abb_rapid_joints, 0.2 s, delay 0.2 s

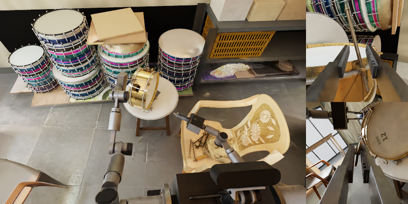R joints 122 -93 -111 -57 103 38 -62, 533 30 365, 55 84 1, 71 -46 -53, 9. L joints -140 -91 98 -59 -12 50 -78, 807 351 419, 84 -19 -51, 47 -20 86, 25. Camera -46 230 1328, 58 -4 -81, -7 -100 1
T_ROB_R: MoveAbsJ [122.0,-92.5,-111.1,-57.1,102.6,38.0,-62.3], vmax, fine, tool0;
T_ROB_R: g_MoveTo 8.5;
T_ROB_L: MoveAbsJ [-140.4,-91.0,97.7,-59.1,-11.6,50.0,-78.3], vmax, fine, tool0;
T_ROB_L: g_MoveTo 24.6;

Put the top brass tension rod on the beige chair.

T_ROB_R: MoveAbsJ [122.2,-92.4,-110.8,-56.6,103.0,38.3,-62.6], vmax, fine, tool0;
T_ROB_R: g_MoveTo 0.0;
T_ROB_L: MoveAbsJ [-140.0,-90.9,97.6,-59.2,-11.7,49.6,-78.2], vmax, fine, tool0;
T_ROB_L: g_MoveTo 25.5;
